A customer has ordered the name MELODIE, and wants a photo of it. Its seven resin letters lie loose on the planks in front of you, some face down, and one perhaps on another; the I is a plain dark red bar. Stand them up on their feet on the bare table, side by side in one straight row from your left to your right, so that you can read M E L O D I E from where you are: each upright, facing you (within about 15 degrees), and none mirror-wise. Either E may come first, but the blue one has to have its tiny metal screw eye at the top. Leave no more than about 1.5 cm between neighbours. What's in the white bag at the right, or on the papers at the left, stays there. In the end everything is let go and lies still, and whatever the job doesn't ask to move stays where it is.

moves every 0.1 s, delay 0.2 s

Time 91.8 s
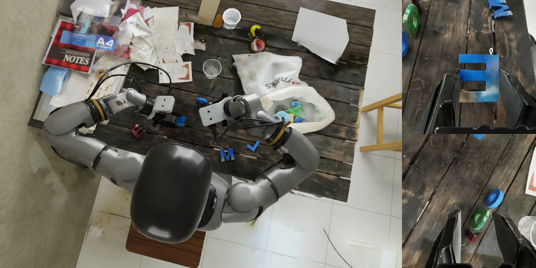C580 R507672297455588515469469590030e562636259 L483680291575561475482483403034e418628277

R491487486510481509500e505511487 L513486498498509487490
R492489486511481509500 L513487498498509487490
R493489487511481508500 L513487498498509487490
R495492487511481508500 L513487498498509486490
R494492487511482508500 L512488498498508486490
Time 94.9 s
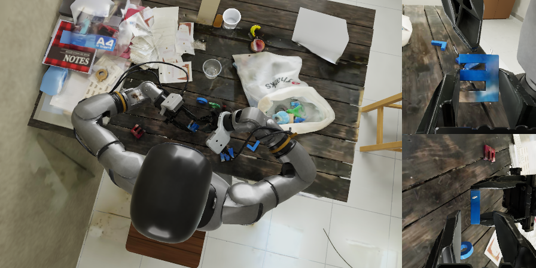C580 R497668285428569505442436550030e564645252 L495672285579523443445487418034e427640287

R498505502
R497505502
R497505502
R497506502
R498505502
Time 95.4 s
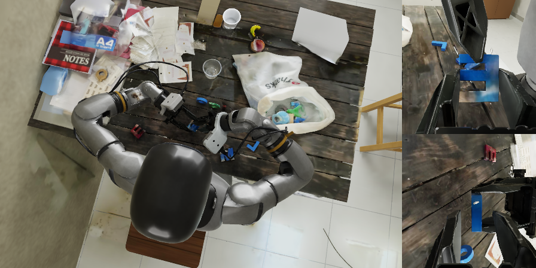C580 R495670285428569505442436550030e563646252 L495672285579523443445487418034e427640287

R499503501
R501502502
R501501501
hold
hold
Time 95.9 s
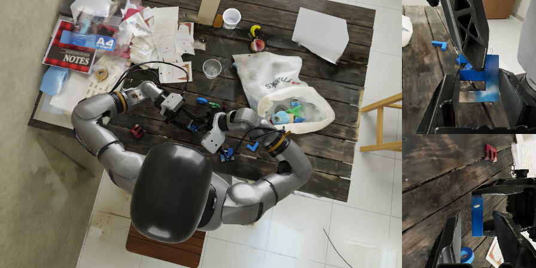C580 R495671286428570505442436550030e563646253 L495672285579523443445487418034e427640287

hold
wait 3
R500500501501501500469
R500500501501501500469
R501500501501501500482
R501500501500500500491
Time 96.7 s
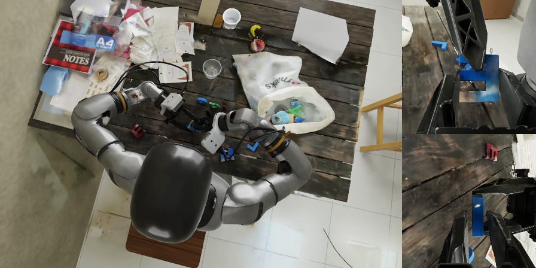C580 R494671286429570506442436550014e563647253 L495672285579523443445487418034e427640287

R501500501500500500491
R501500501500500500491
hold
hold
hold
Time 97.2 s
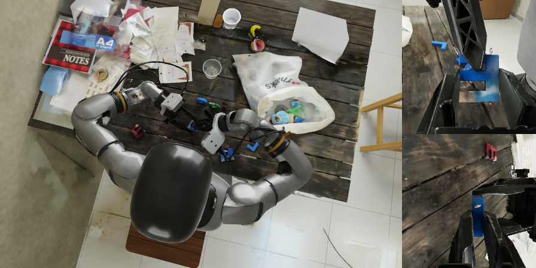C580 R494671286428570506442436550009e563647253 L495672285579523443445487418034e427640287

hold
L499500500500500500517
L499500500500500500517
L500500500500500500515
hold
hold
